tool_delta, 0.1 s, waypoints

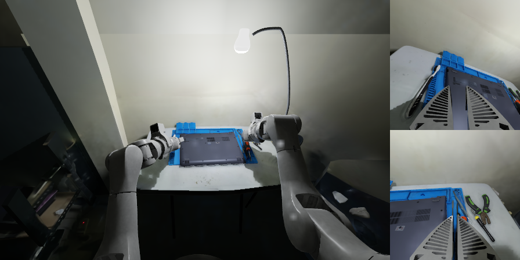R 285 551 692, 3 70 72, 100 1 -5, 7. L -82 524 627, 25 53 81, 90 -43 0, 33. Base. Camera 624, 0 59 81, 100 0 0

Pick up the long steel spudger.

R506499511500498499501 L501500500500500500501 B500500500
